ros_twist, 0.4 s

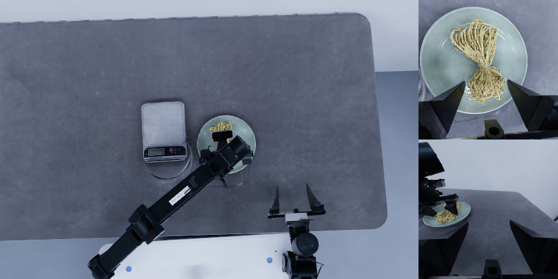R 236 -300 114, 97 4 -25, 6 -100 4, 88. L 359 -108 34, 24 -16 -96, 5 -98 18, 87. Camera 228 -41 1341, 14 0 -99, -3 -100 0

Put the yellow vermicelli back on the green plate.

right_twist: {linear: {x: 0.000, y: 0.000, z: 0.000}, angular: {x: 0.00, y: 0.00, z: 0.00}}
right_gripper: {position: 0.088}
left_twist: {linear: {x: -0.016, y: 0.012, z: 0.050}, angular: {x: 0.01, y: 0.00, z: 0.00}}
left_gripper: {position: 0.088}
